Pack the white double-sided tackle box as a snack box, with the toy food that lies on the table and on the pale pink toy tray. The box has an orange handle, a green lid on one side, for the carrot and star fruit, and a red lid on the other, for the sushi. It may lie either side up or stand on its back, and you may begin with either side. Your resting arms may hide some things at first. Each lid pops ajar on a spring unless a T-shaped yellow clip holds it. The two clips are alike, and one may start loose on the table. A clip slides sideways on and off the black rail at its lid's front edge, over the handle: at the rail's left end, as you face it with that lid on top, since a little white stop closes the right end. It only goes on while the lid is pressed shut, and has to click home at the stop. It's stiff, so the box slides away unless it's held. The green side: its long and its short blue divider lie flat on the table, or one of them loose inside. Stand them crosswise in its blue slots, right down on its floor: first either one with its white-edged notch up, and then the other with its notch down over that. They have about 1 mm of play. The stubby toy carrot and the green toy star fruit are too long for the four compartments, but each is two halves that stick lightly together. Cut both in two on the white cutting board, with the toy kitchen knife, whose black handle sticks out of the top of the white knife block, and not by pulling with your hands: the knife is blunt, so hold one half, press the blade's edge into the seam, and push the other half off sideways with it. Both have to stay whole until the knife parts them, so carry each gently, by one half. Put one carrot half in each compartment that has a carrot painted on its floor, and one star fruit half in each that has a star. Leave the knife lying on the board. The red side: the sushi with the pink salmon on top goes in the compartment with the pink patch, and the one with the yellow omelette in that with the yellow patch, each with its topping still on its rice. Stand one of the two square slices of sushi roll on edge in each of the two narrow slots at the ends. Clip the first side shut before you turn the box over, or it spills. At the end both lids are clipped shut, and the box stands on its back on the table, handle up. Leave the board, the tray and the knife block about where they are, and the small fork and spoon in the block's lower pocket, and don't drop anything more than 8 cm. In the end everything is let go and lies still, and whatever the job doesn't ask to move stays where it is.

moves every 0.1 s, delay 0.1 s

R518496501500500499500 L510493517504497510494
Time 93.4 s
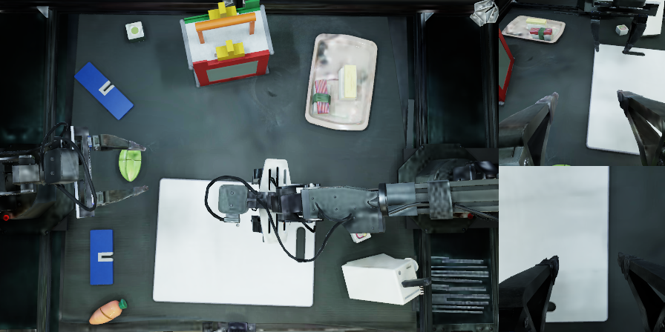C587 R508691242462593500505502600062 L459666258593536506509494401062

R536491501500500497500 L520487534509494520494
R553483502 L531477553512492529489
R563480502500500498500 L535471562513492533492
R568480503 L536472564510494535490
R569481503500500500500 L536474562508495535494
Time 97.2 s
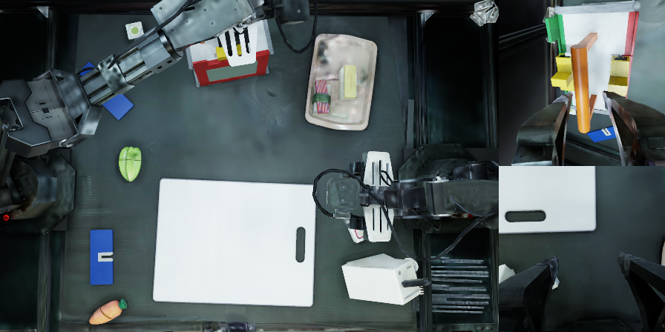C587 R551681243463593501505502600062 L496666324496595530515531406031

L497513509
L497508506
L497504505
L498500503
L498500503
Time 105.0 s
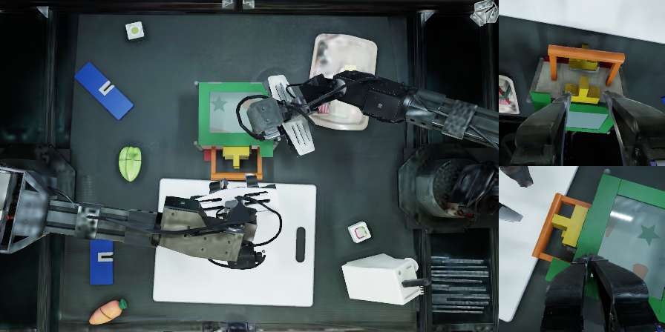C587 R509684274438575476466502594000 L499683255501594533400504491032

R500497501 L502501507493507502500
L503498494497503499500
L503497491498503498500
L503497492498503498500
L503497493498502499500
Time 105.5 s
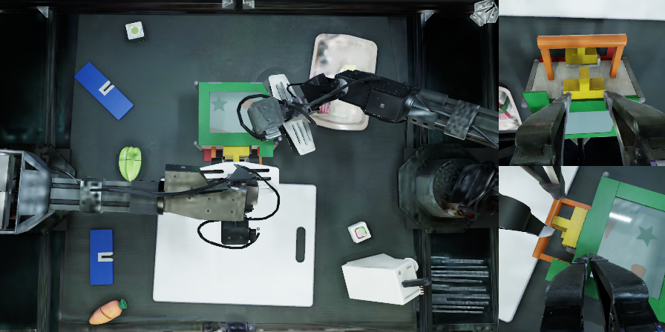C587 R509684274438575477466501594000 L499685261499596527400499499032

L502497494
L501497497
L502496499
L502496500
L501497500
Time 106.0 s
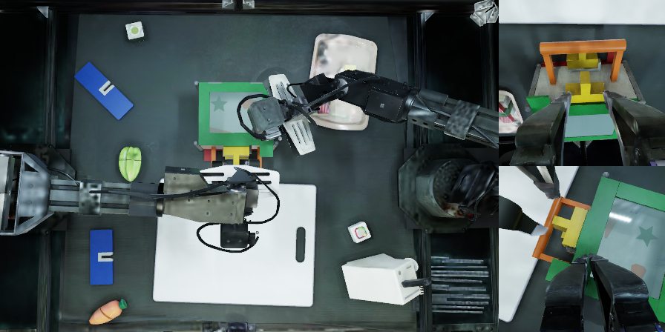C587 R509684274438575477466501594000 L499684260499597525400499501032

L501498500
hold
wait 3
L499509503
L499518506500501500500
R501507501 L498523508
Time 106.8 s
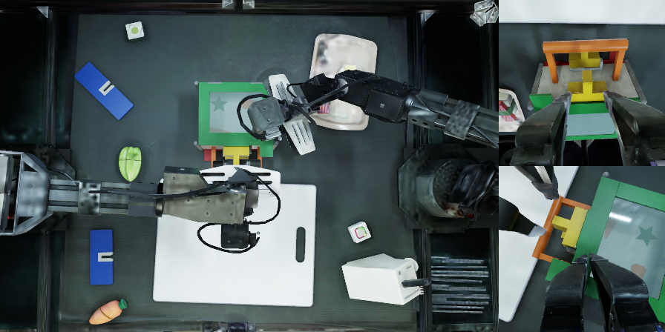C587 R509684274438575477466501594000 L500685259500597525400500501032

R501514504500501500500 L497525509
R501517504 L497522509
R503521501 L496521508
R503521499 L496518506
R504520498 L495515504
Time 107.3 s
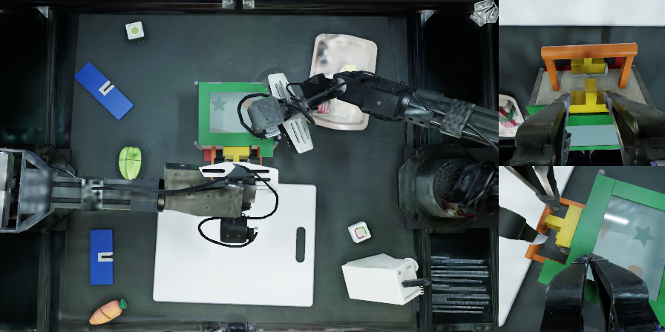C587 R508686276436574478467499594000 L500690261503597525400502502032

R504516499 L495513504501499503500
R504513498 L496512504
R505514498499500497500 L496512503
R505514498499500497500 L496512503
R505514498499500497500 L497508502500499502467
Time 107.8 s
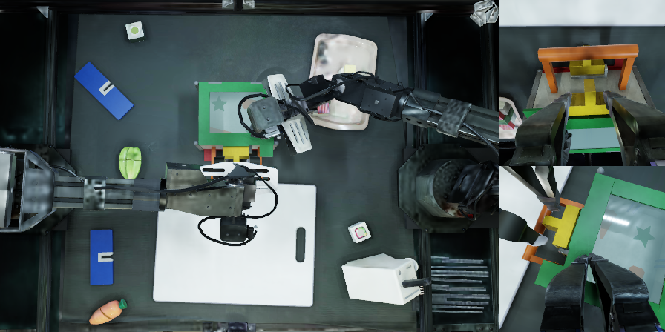C587 R507687276435573478467499594000 L500692262502597525400501503032

R506514498499500497500 L498505502500499501467
R505511498 L499502502500499500481
R505511498 L499502501500500500489
R505512498499500497500 L500502501500500500489
R505511498 L499502500500500500489
R505511498 L499502501
R505512498499499497500
R505511498499499497500 L499502501
R505511498
R505512497499500497500 L499502501
R505512497499500497500 L499502501
R505512498499500497500 L500502501
R505511498499500497500
R505511498499500497500 L499502501
R505511498499499497500 L499502501
R505511497499499497500 L496502501
R505511498 L493501501
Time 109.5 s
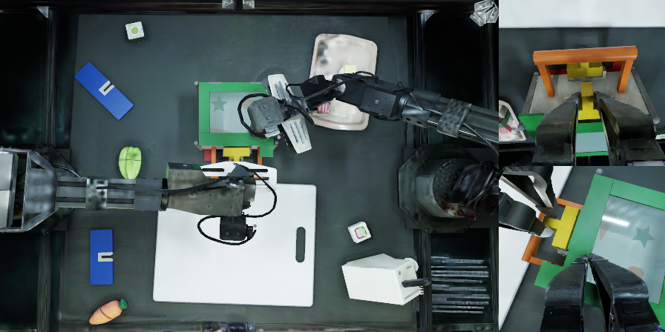C587 R507687276435573479468499595000 L499693262501597526400500503011

R505512498499499497500 L489502500
R505511498 L485502501
R506512498499499497500 L477502501
R506512498499500497500 L473501501
R505512498500500497500 L470502501499498502490
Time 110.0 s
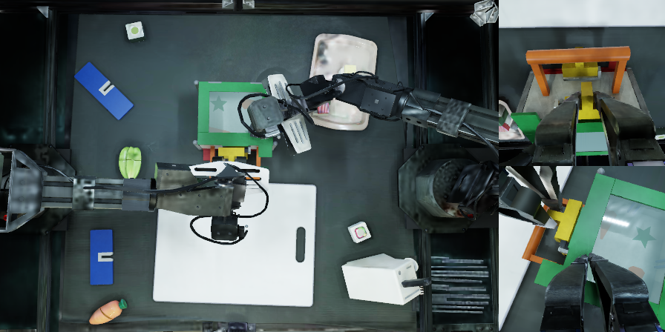C587 R507687276435572478468499595000 L495693262503596526400502504011

R505511498500500497500 L470502500
R505511498499499497500 L470503500
R506512498499499497500 L471502500
R506512498499499496500 L480502499
R506512498499500496500 L489501500
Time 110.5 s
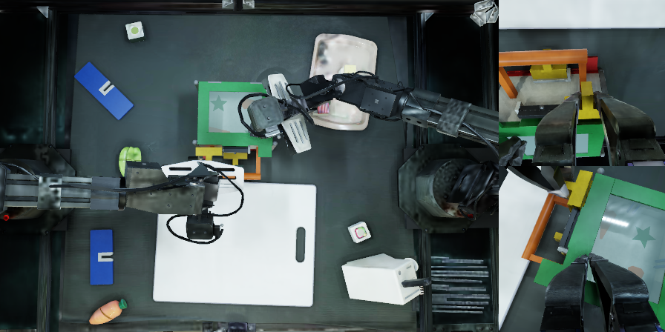C587 R507687276434572479468499595000 L484694263501597526400500503011

R506512497499499497500 L498498499
R506512497500499497500 L500497499
R506512498499499497500 L501496499
R505512497499499497500 L500497499
R505510498499500497500
